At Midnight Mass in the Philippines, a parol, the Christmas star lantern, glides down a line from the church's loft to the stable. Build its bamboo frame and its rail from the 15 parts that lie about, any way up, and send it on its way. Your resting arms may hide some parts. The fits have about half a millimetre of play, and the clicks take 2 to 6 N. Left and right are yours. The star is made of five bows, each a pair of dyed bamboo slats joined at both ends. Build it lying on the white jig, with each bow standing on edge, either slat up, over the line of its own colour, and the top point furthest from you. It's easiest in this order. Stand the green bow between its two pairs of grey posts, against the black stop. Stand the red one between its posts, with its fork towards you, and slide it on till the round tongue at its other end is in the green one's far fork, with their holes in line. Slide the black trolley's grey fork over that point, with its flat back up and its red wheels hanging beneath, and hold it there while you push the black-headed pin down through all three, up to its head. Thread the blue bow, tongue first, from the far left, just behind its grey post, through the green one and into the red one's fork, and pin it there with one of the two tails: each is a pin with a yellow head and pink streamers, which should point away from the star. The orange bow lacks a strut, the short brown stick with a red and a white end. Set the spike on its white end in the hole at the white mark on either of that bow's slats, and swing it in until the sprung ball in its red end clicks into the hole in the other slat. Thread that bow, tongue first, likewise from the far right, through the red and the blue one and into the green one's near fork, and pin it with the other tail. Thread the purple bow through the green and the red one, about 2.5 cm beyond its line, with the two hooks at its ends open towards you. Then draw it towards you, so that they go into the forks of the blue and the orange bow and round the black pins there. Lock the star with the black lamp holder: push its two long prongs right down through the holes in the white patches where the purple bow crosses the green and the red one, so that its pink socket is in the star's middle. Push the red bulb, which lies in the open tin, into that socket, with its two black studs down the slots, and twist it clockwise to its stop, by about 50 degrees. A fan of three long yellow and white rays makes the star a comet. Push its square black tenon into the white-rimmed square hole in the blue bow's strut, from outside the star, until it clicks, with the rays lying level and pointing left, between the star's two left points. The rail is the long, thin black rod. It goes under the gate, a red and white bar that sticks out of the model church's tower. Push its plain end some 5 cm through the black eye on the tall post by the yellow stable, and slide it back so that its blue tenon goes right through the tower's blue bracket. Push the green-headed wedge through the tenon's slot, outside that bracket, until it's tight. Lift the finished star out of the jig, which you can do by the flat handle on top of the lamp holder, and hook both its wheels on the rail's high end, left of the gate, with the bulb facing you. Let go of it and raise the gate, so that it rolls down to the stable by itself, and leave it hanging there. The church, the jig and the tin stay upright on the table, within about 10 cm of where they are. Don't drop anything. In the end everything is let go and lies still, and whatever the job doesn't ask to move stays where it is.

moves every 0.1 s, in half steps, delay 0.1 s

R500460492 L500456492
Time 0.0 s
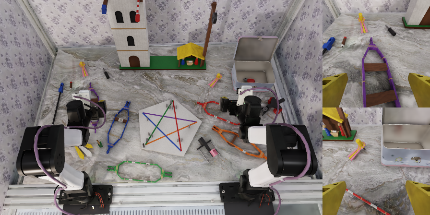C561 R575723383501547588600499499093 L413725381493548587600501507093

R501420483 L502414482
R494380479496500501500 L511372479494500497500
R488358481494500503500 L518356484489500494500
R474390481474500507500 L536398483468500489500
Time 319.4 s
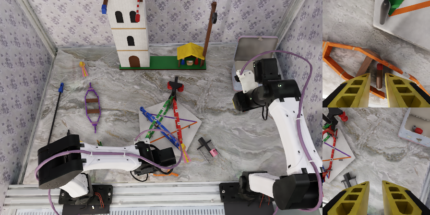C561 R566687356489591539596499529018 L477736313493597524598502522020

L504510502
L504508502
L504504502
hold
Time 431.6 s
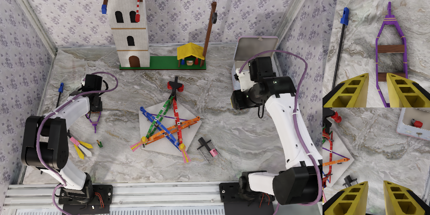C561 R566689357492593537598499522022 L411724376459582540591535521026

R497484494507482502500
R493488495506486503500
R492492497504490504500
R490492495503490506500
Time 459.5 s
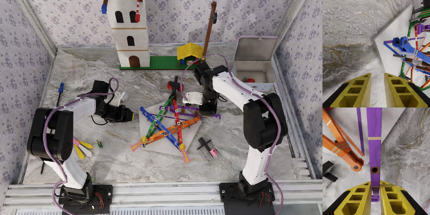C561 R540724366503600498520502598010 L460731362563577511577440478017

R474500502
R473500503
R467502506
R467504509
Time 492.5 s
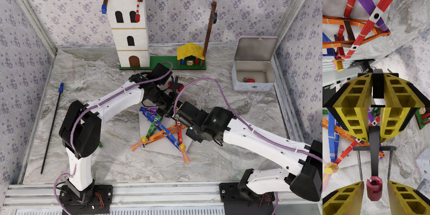C561 R529700340504588548558459570035 L516704352571567479559460571014

hold
hold
R500482489
R501462477
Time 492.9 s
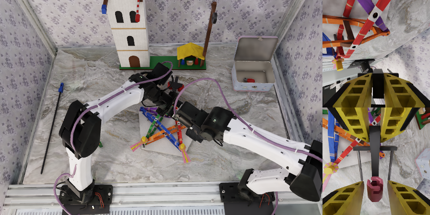C561 R528700340504587548558459570035 L516704352571567479559460571014

R500444467
R507440464
R517462471497506497500
R522484480496506496500
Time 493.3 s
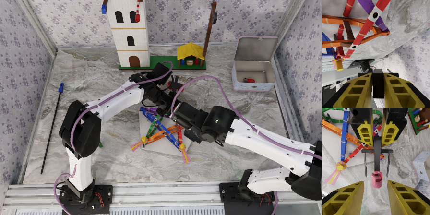C561 R525690336501587550557459571035 L516704352571567479559460571014

R523500487496506496500
R517500492497504497500
R513498493
R512498495
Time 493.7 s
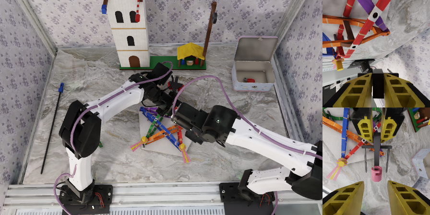C561 R527691335503587548557459571035 L516704352571567479559460571014

R510498496
R507498496
R506498497
hold
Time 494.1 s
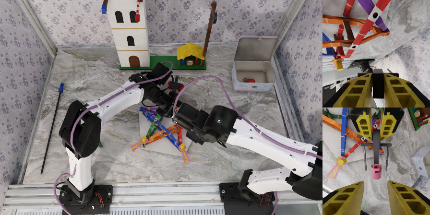C561 R528690335503588548558459570035 L516704352571567479559460571014

hold
hold
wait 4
R515514486487506509500 L488486516514504506490
R531524472475512517500 L474474534528506512490
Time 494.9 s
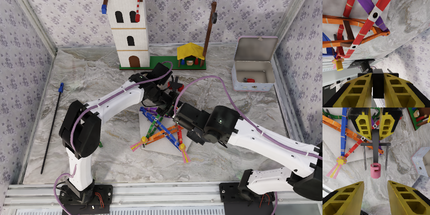C561 R529690334503588548558459570035 L516703352571568479559460570014

R536530456463514528500 L460462548540510520490
R533530448459516535500 L446468550544512527490
R522532439456514538500 L432474544544514533490
R514532433454512539500 L423482541544516539490
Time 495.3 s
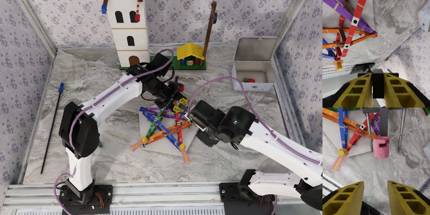C561 R537694329495593535570478568035 L513694359565575491565450557014

R503528429454510542500 L426490532541518541490
R494524429456510546500 L434492528541522541490
R483518437458510549500 L444502525541522541490
R474514445460512551500 L452512522541524541490
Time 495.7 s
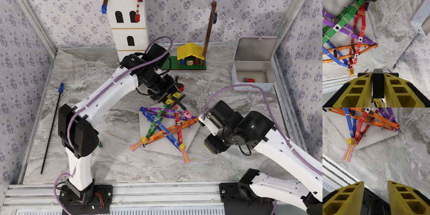C561 R541698321480596520578503563035 L505688363553585504577450541014

R457508471464514552500 L462520518539524543490
R445506493467516552500 L475518515541526541490
R432504530474514548500 L487512512539526537490
R421500559484514545500 L490512512535524533490
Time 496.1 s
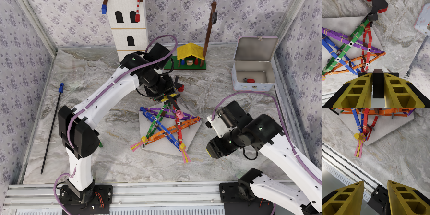C561 R539701318465593508582527551035 L503689364540591513588458523014

R417500581490514542500 L487508518533520530490
R429498568496508534500 L487506518524514524490
R436496575499510534500 L489502518524514524490
R439494581503510536500 L491500517526514525490
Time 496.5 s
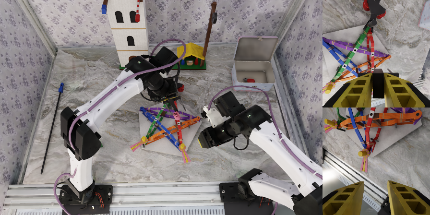C561 R532704327456590505583538542035 L502689365532592521593465511014

R439500597500514535500 L492502515527516527490
R446498580502510531500 L491508514522514524490
R448496583503510533500 L489506515523514525490
R450494590506510536500 L489502518524514527490
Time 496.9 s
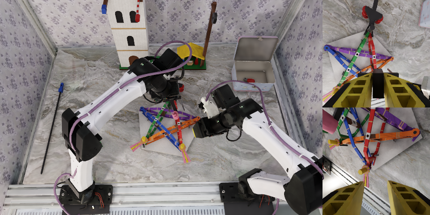C561 R528707337450586507583545533035 L502688365527592528596472502014

R452502604504512537500 L491500517529516528490
R455496587506508533500 L492500515523512522490
R458496590507508534500 L491500517523512525490
R462492592508508536500 L491498519524512524490
